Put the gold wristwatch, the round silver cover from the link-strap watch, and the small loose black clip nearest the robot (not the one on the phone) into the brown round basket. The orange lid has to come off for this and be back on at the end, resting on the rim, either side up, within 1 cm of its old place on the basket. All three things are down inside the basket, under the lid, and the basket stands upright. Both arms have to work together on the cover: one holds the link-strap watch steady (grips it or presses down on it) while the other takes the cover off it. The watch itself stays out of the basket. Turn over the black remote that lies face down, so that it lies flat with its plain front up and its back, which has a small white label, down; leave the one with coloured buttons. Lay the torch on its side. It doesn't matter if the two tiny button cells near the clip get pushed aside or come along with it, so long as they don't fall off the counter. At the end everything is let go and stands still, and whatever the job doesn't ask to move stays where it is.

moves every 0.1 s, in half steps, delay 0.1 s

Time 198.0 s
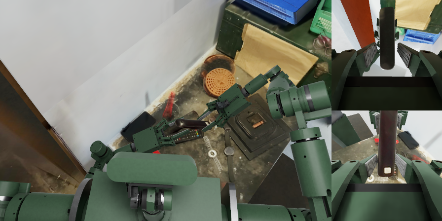C558 R533746384434572479468498595046e571644342 L516736379591468527471500596049e413756285

L502500501500500500489e483506507
L501502498500500500489
L500500500500500500489
R499500502500500500514 L500500500500500500495
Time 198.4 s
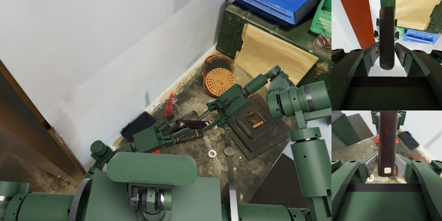C558 R533746384434572479468498595046e571644342 L517736380591468528471501596039e411756286

L500500500500500500495
R500500500500500500513 L501500498500500500495
R501500498500500500505e508492499 L500500500500500500505
R509490501500500500505e514490498
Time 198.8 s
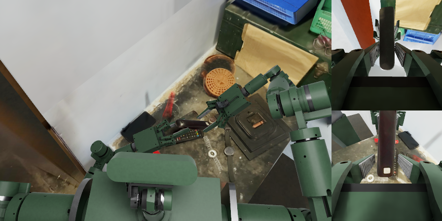C558 R533746384434573479468498595059e572643342 L517736379591468528471501596039e411756286

R515480506
R509488504 Le488504506
R510488503 Le486504505
R515484503
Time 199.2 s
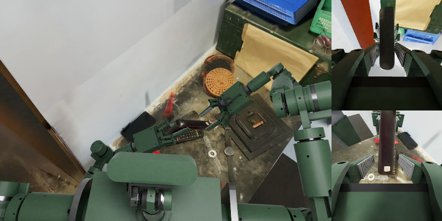C558 R535743385434572479468498595061e574642341 L517736380591468528471501596039e410757286

R509488504
R508488503500500500507
R512486504500500500507
R512486504501500498505
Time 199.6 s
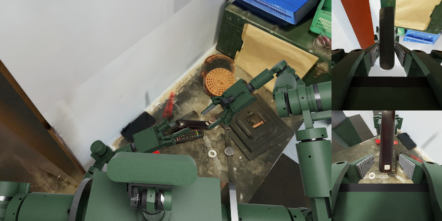C558 R538740385434572479468498595066e575641341 L517736380591468528471501596039e410757286

R506486502
R503486500
R503488500
R502494501
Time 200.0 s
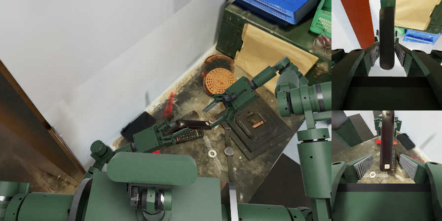C558 R538737386435573479468498595067e575640340 L517736380591468528471501596039e410757286

R502490501 L500488500
R503482500 L500476500
R502488501 L501484498
R502488501 L501484498
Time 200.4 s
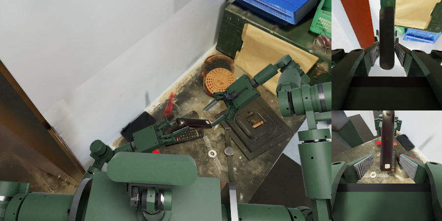C558 R539735386435573479468498595067e576638340 L517733380591468528471501596039e409757286

R503482500 L500476500e488502503
R502490501 L500486500e489502505
hold
hold
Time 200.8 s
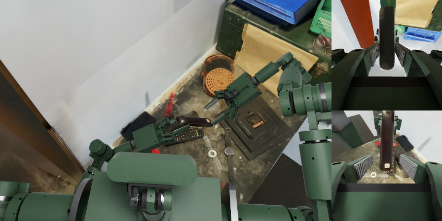C558 R539733386435573479468498595067e576638339 L517730380591468528471501596039e408757287

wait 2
L504500495505502504500e500500503
L517504487516502509500e501500513
L532508476530504517500e501498523
L545516466546508526500e503496534
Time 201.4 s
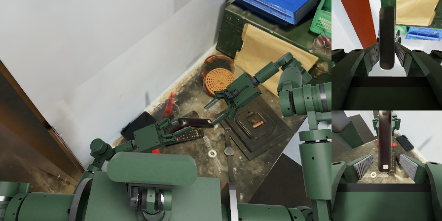C558 R539733386435573479468498595067e576638339 L520731376593472522473487596039e408757290

L551526460560510533500e504494545
L552538459571514539500e504492552
L547552462580516543500e507488559
L539564474586518545500e507484562
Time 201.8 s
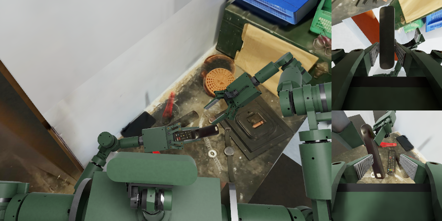C558 R539733386435573479468498595067e576638339 L531740368600494503494435576039e409755300

L527576487592522547500e506480566
L509584504598524549500e505476568
L490584527600526550500e506472566
L474578550599530551500e508468567
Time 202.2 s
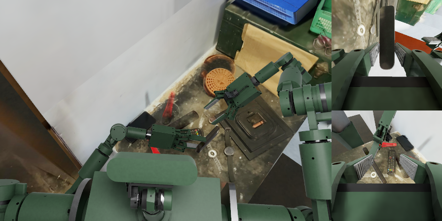C558 R539733386435573479468498595067e576638339 L533758368594533494534406510039e411750313

L461566571593530552500e509464566
L448550589589528552500e507464559
L439532599581528551500e506464553
L435514601573526550500e507464549
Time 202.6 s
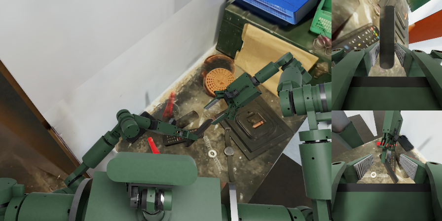C558 R539733386435573479468498595067e576638339 L522770386573567510560443445039e412743326

L436496599566522545500e505468541
L441484588555518540500e503472534
L450480573543514533500e503474527
L463480555530510524500e503480520
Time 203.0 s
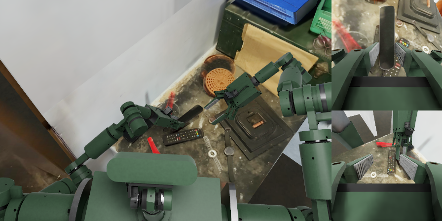C558 R539733386435573479468498595067e576638339 L510768405554578532561491421039e413737333

L481486530517504514500e502488511
L495494511506502505500e502496504
hold
hold
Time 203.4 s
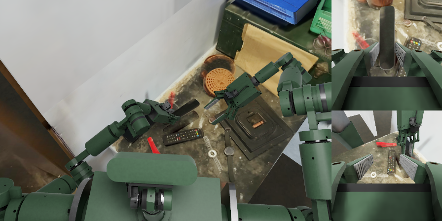C558 R539733386435573479468498595067e576638339 L507766409550579537559500419039e413735335

hold
hold
L500512500
L500522500
L498526499
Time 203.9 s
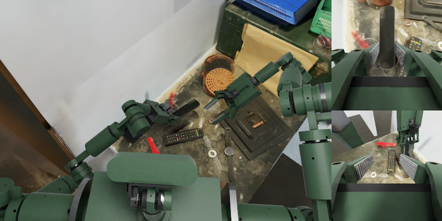C558 R539733386435573479468498595067e576638339 L507769409550579536559500419039e413736334

L498526499
L499528502
L499528502
L498526499
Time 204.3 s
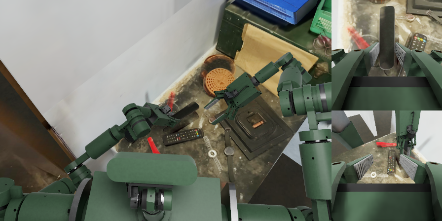C558 R539733386435573479468498595067e576638339 L507774409550579536559500419039e412738332

L498526499
L500528500
L500528500
L498518499
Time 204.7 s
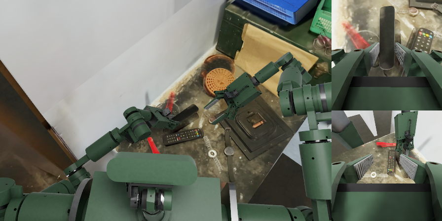C558 R539733386435573479468498595067e576638339 L507780409550579536559500419039e411739331

L498512499
L500506500500500500516
L500502500500500500516
L500500500500500500513
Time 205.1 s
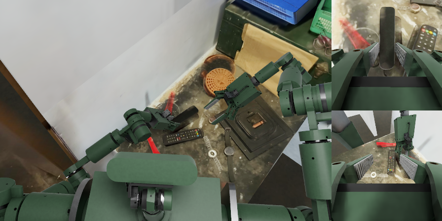C558 R539733386435573479468498595067e576638339 L507781409550579536559500419049e411740330

L500500500500500500505
hold
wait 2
L500490500
L500480500
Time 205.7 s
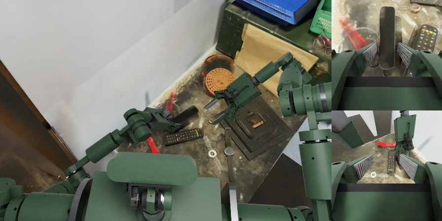C558 R539733386435573479468498595067e576638339 L507781409550579536559500419052e411740330

L500476500
L500476500
L502476501
L502476501
